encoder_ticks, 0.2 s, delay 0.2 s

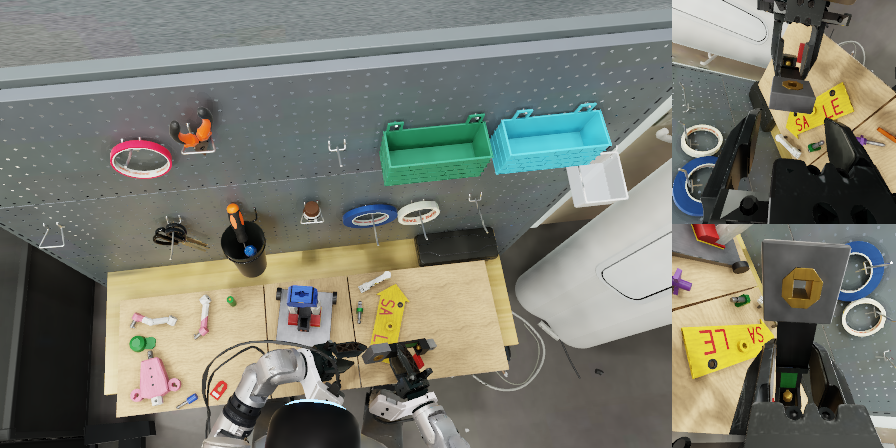R joints 18 -44 26 -14 -31 -9 -13, 221 -131 173, 86 44 -26, 44 -36 83, 26. L joints -9 15 -19 -26 46 -28 -66, 199 -47 219, 25 -83 -49, -42 36 -83, 55. Camera 75 -10 1257, 36 2 -93, 8 -100 1
2257,1543,2339,1889,1696,1941,1897,26,1942,2218,1832,1749,2570,1731,1300,55

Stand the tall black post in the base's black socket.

2259,1539,2334,1889,1690,1939,1889,0,1939,2217,1833,1748,2564,1733,1300,56
